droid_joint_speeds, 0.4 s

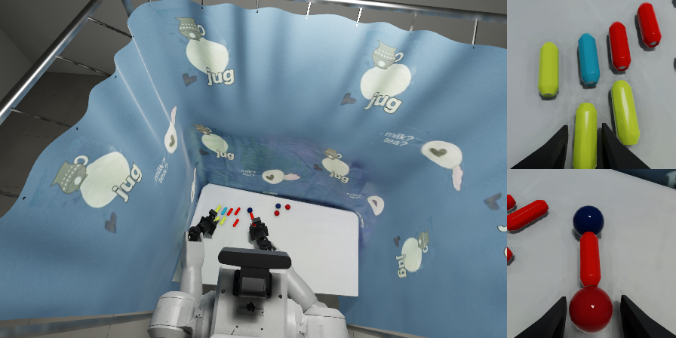R joints 7 -22 39 105 -25 -30 -24, 460 5 21, 75 30 -59, 37 -93 0, 44. L joints -18 3 10 -107 -27 32 49, 461 238 16, 61 -37 -70, -51 -86 0, 28. Camera 53 12 1400, 49 2 -87, 9 -100 2

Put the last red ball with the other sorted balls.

[0.00, 0.00, 0.00, 0.00, 0.00, 0.00, 0.00, 0.49, 0.00, 0.02, -0.03, -0.01, 0.02, 0.02, -0.02, 0.66]
